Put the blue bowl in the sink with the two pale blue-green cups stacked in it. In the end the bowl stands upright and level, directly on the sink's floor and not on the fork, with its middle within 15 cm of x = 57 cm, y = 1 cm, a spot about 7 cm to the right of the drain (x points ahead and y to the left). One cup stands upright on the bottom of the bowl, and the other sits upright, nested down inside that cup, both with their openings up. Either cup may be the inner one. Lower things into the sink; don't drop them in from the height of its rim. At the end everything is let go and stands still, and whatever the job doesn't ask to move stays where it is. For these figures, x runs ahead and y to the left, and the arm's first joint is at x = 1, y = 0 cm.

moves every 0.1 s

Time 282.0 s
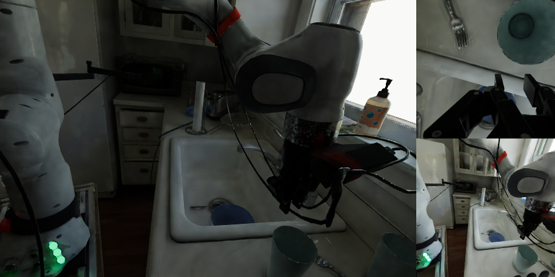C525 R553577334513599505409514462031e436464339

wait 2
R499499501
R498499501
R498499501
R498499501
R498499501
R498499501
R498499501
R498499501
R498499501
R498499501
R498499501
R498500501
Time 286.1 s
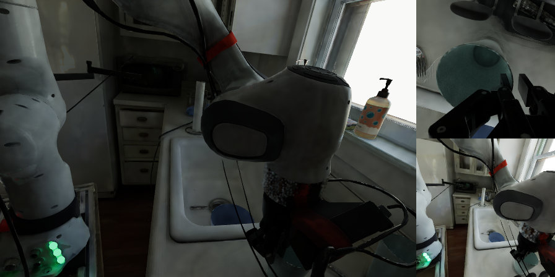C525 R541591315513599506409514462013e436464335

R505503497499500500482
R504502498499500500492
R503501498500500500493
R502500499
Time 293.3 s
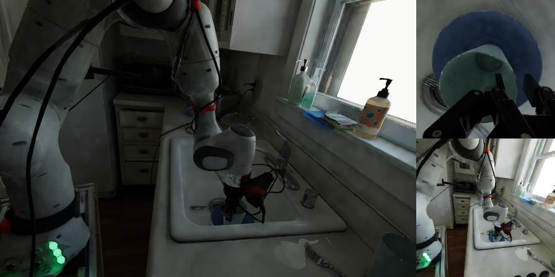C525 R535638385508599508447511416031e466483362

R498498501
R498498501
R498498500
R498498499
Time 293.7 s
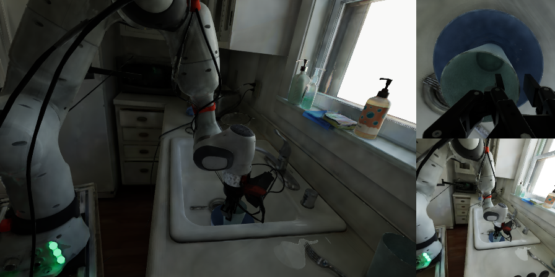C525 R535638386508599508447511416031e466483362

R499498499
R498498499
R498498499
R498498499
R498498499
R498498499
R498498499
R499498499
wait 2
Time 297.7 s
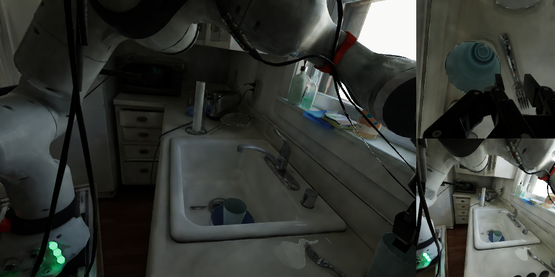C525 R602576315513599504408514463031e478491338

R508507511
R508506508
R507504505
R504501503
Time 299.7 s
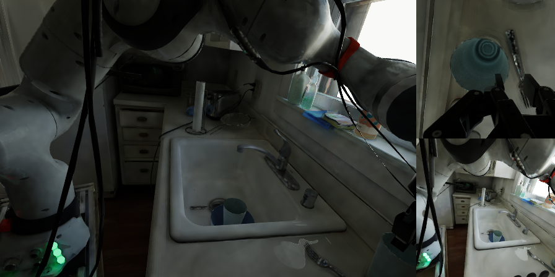C525 R604578317512599505408513462031e480494339

R499498501
hold
hold
hold
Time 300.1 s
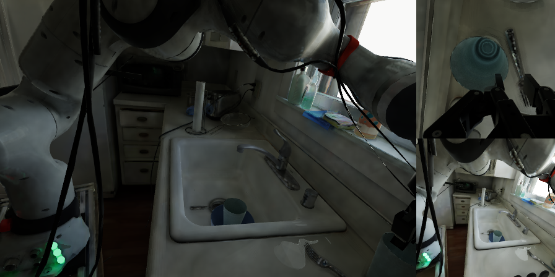C525 R604578317512599506408513462031e480493339

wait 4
R503511498
R504521497
R506531498
R509538498
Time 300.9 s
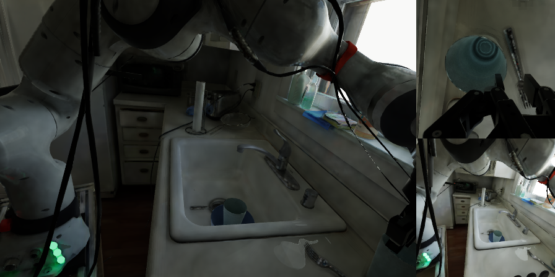C525 R603581317511599506408513462031e480493339

R510535498
R510530498
R510519497
R509511497
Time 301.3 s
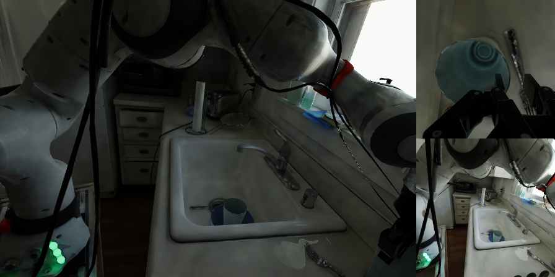C525 R603590318511599506408512462031e482496339

R509506497500500498488
R508504497500500498488
R508504497500500498478
R507504497500500499488
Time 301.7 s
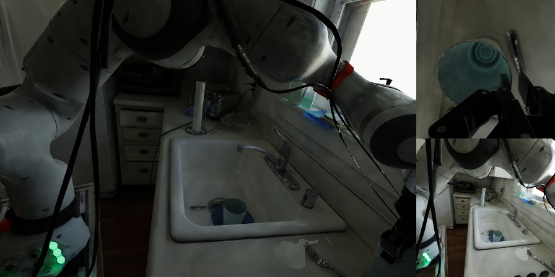C525 R604590318512599506408513462013e482497339

R506504497500500499482
R505504498500500499492
R505502499500500499494
R503502499
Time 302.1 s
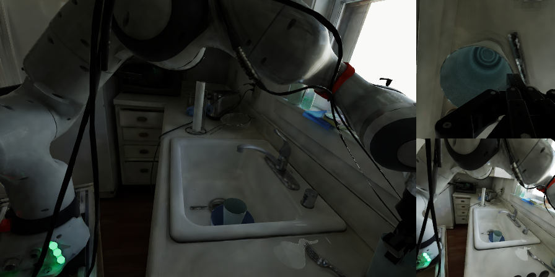C525 R605590317513599506409514462003e483497339

R503502499
R502502499
R501502500
hold
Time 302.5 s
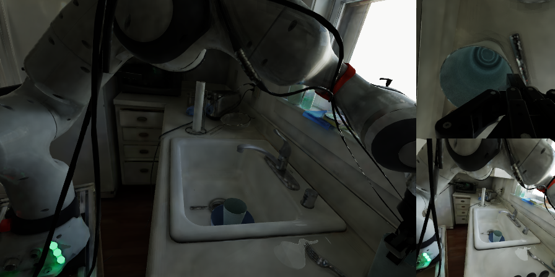C525 R606590317513599506409514462003e483498339

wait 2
R498491502500498501497
R496481503499496501497
R483473515499493501497
R469465526499490501497
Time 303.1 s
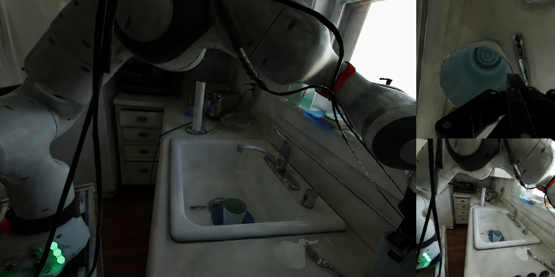C525 R606589318514599506410515458003e482496339

R448468543499488502497
R429473555499486502497
R416479562499485502497
R409484563499485501497
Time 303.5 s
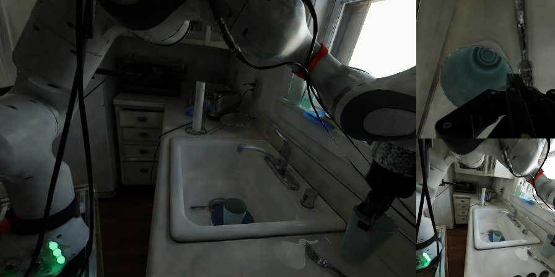C525 R595584334512599507416514447003e473486344

R405487562498485500497
R404488559498485500497
R405489558499485500497
R406489557499485499497
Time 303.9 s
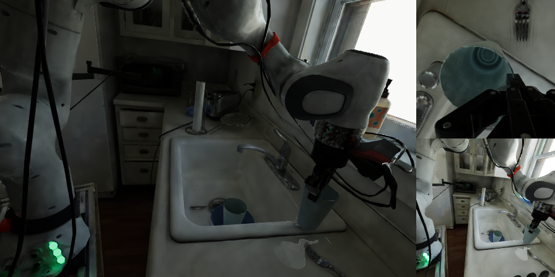C525 R574584355509599508425512434003e458474348

R408495555499486499497
R410500553499486499497
R414513550499487499497
R419523547499487498497
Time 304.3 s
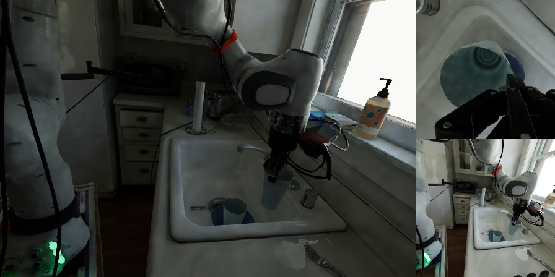C525 R554587374508599509437512423003e446468348

R430528539498488498497
R439529532498490498497
R453521521498493499497
R464513513499495499497
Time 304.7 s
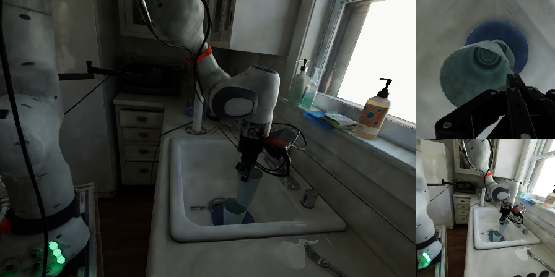C525 R539598386507599509446511417003e442467350

R477502504
R485496499
R489493496
R490492496
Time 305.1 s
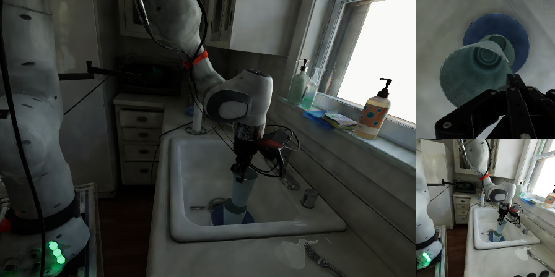C525 R536600387506599509447511416003e442466351

R490491496
R490491496
R491492497
R493493497
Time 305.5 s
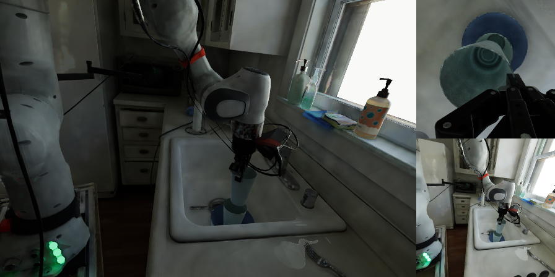C525 R535599387507599509448511415003e440466350

R495495498
R498498499
hold
R502502500
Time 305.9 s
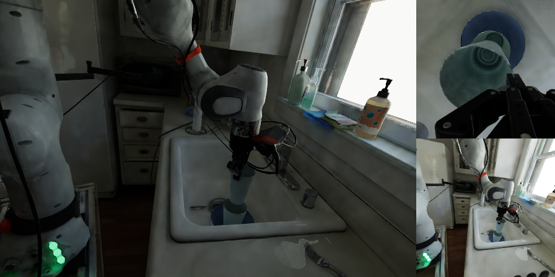C525 R533597386508599509447512416003e438465349

R503502500
R503502500
R502502501
R502502501
R502502501
R502502501
R502502501
R502502501
R502501501
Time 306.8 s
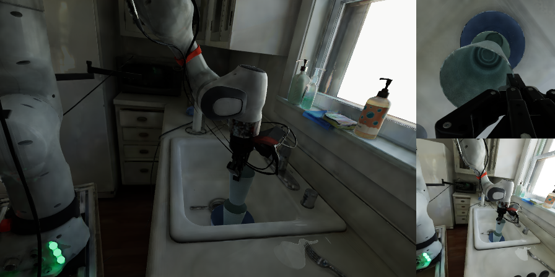C525 R533598386508599509447511416003e438465349

R502500501
R502500501
hold
hold
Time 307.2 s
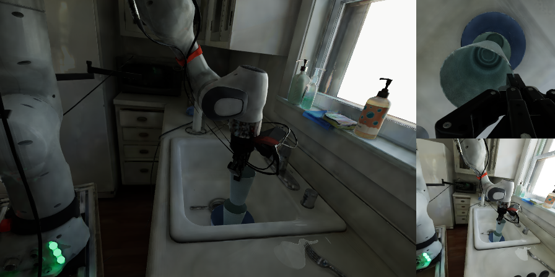C525 R534598386508599508447511416003e439465349

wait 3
R500510500
R500521499
R501534499
R501544499
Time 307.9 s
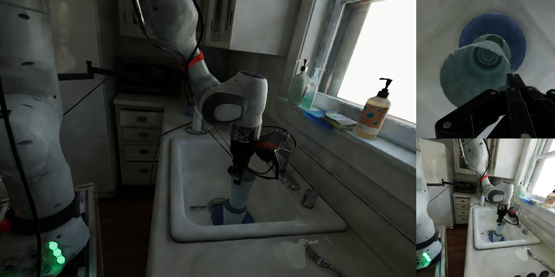C525 R535603386508599508447511416003e442467351

R500549500
R500550501
R500546501
R501541500
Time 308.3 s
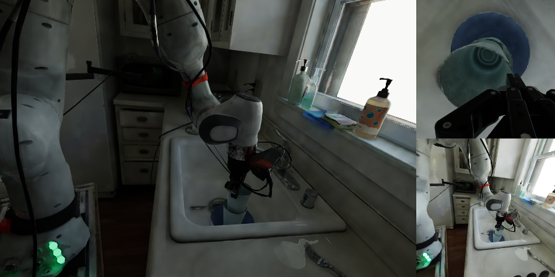C525 R534617386508599507446510416003e451471356

R502535500
R503531500
R503527499
R502524499
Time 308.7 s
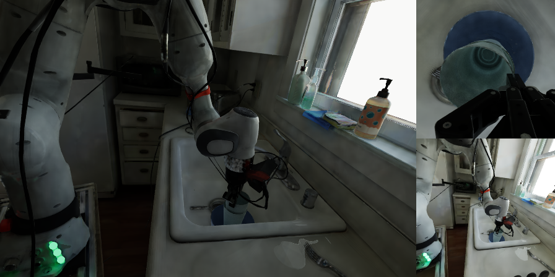C525 R534627386508599507447510416003e458476359

R500520499
R499518499
R500512499
R500506499
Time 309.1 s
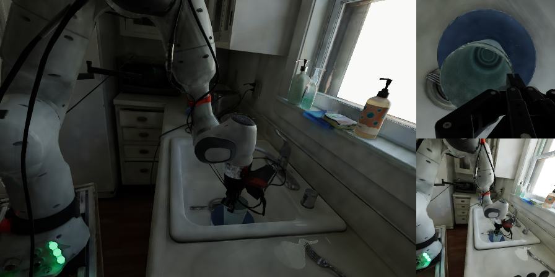C525 R534631385507599507447510416003e461478360

R501502499
hold
hold
hold
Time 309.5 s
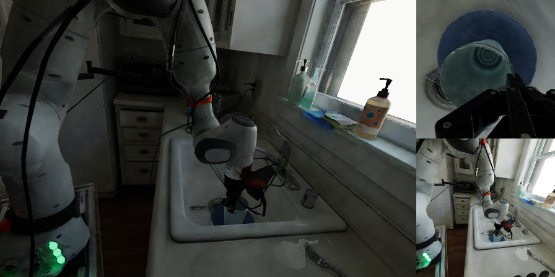C525 R534632385508599507447510416003e462479360

R500500500501499499528
R500500500501500499528
R499500500500500500526
R498501500500500500516
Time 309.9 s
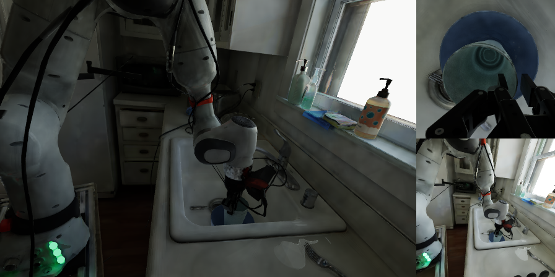C525 R535632385508599509447512416027e462479359

R498501499500500500507
R498501499
R498500499
R498500499
hold
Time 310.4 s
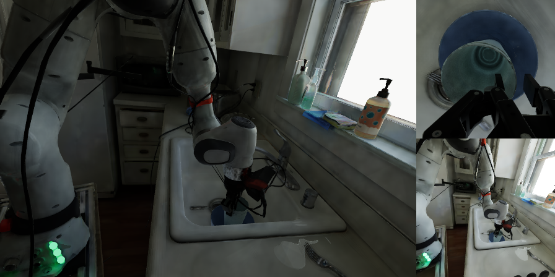C525 R534632385508599509447512416031e462479359

hold
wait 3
R499489499
R498480498
R496462496
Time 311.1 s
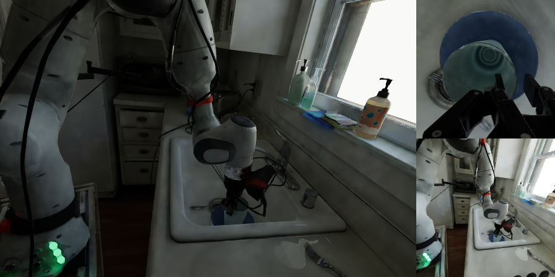C525 R535631385509599509447512416031e460478359

R492447493
R484430488499500502522
R478418485499500502522
R472413483499501502538
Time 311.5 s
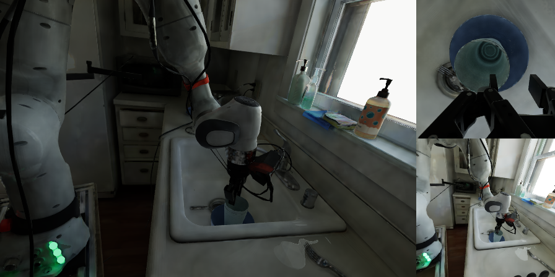C525 R534614383509599509448513415048e449470353

R468412481499501502528
R468422482499501502530
R471431483499502501521
R476449486499502501516
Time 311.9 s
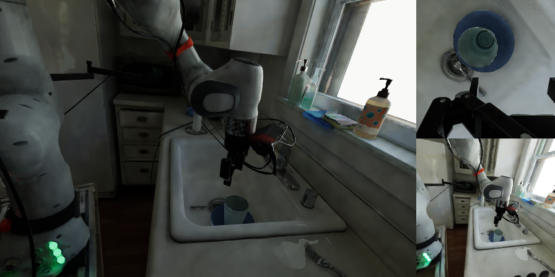C525 R528592380509599510449513415082e429463344

R480463487498502501506
R486479489498502502500
R490489490498502502500
R494495492498502502500
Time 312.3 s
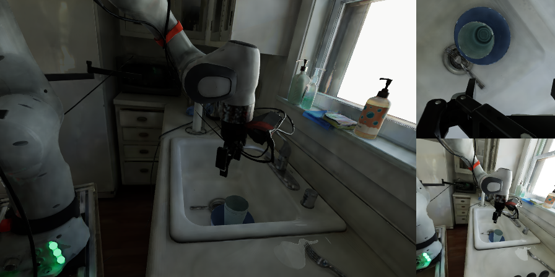C525 R525585379509599511449514415088e422462340

R495498492498502502500
R496498493498502502500
R496497493498502501500
R497496494
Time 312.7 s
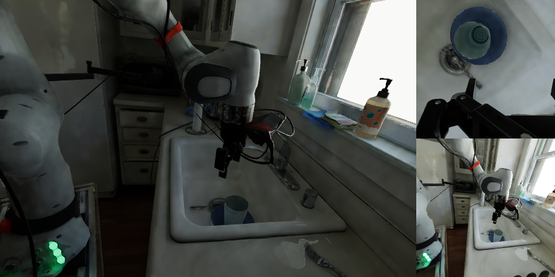C525 R524585378508599509448512416088e421462340

R498496497
R498497500
R498499502
R499500502
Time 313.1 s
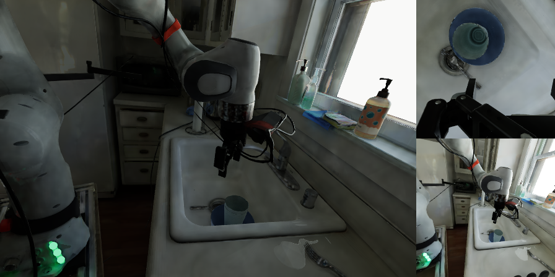C525 R524584377508599509447512416088e420461339

hold
hold
hold
hold
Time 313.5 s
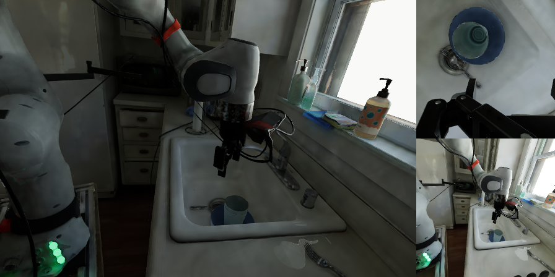C525 R524584377508599509447512416088e420461339

hold
hold
hold
hold
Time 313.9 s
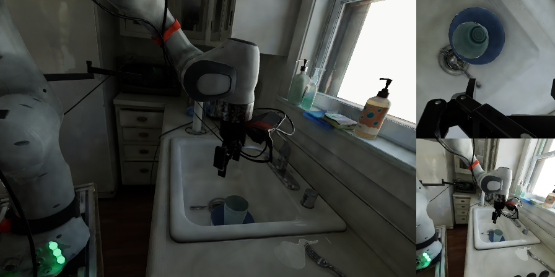C525 R524584377508599509447512416088e420461339

hold
hold
hold
hold
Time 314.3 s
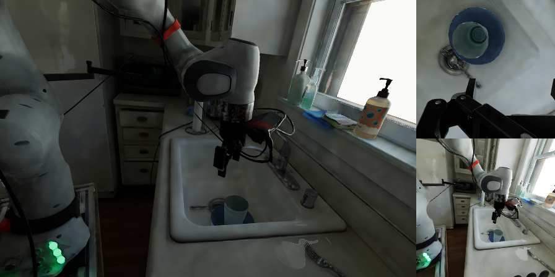C525 R524584377508599509447512416088e420461339

done
